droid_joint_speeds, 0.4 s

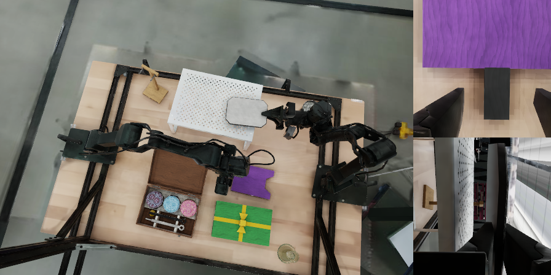R joints -56 96 23 74 -58 -90, 191 -156 183, -5 100 0, 0 0 100, 5. L joints -1 134 109 -47 0 2, -24 -68 51, -2 -32 -95, -100 7 0, 43. Camera -198 -5 1147, 27 4 -96, 16 -99 0

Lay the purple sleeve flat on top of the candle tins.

[0.01, -0.05, 0.01, -0.06, 0.01, 0.00, 1.00, 0.00, 0.05, 0.03, 0.01, 0.01, 0.02, 0.48]
